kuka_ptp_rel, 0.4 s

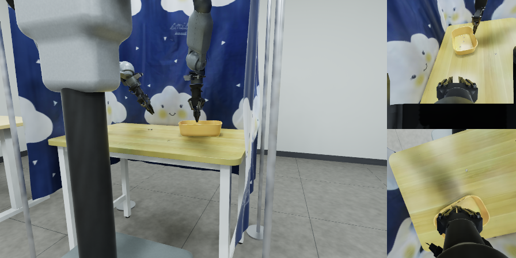R joints 46 72 -128 78 3 26 -29, 539 -196 89, 5 -1 -100, 22 97 1, 7. L joints 4 -53 37 -70 -9 25 53, 606 114 115, 25 -47 -85, -97 -19 -18, 26. Camera -587 -595 265, 92 34 -18, 35 -94 -1

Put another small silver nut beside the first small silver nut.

R: PTP_REL {A1 0.89, A2 0.17, A3 2.76, A4 7.44, A5 15.65, A6 -15.65, A7 -6.54}
R: GRIP(0.0)
L: GRIP(26.7)
